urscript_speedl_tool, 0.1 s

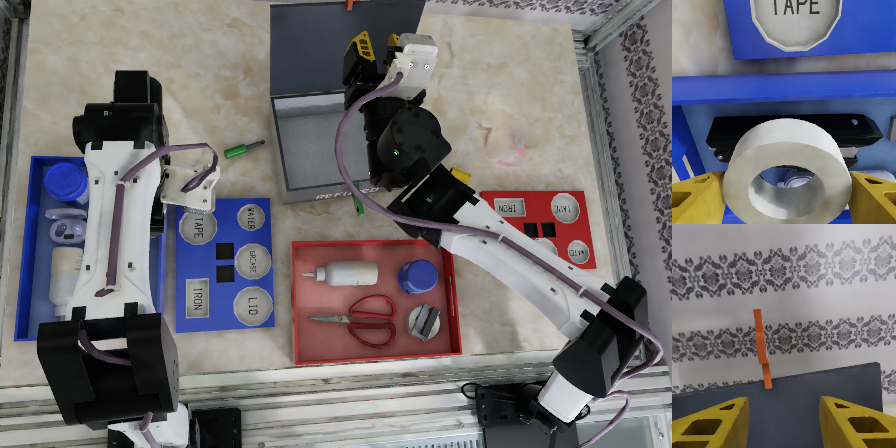R 163 556 374, -7 1 100, 99 9 7, 34. L -151 749 187, -13 99 -8, 4 -7 -100, 57. Camera 860, 18 96 22, 98 -19 0

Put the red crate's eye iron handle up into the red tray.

speedl(in_tool([-0.021, 0.030, -0.093, -0.10, -0.17, 0.13]), a=5) # right
rq_move(159) # right
speedl(in_tool([0.094, 0.013, 0.035, 0.05, -0.08, -0.05]), a=5) # left
rq_move(211) # left
